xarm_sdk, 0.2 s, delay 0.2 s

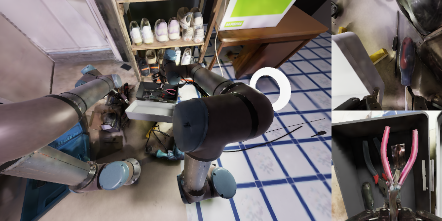R 623 77 152, 5 24 -97, -98 21 0, 13. L 489 373 129, -14 -41 -90, 29 85 -44, 48. Camera 77 -3 770, 47 5 -88, 5 -100 -3
right.set_servo_cartesian([623.5, 76.8, 151.9, 179.9, 14.3, -102.4])
right.set_gripper_position(127)
left.set_servo_cartesian([489.0, 373.3, 129.3, -154.2, -0.2, 161.3])
left.set_gripper_position(462)

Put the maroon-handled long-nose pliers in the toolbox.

right.set_servo_cartesian([623.4, 75.8, 127.4, 179.9, 14.3, -102.4])
right.set_gripper_position(2)
left.set_servo_cartesian([488.9, 372.9, 100.0, -158.0, -0.2, 160.7])
left.set_gripper_position(461)
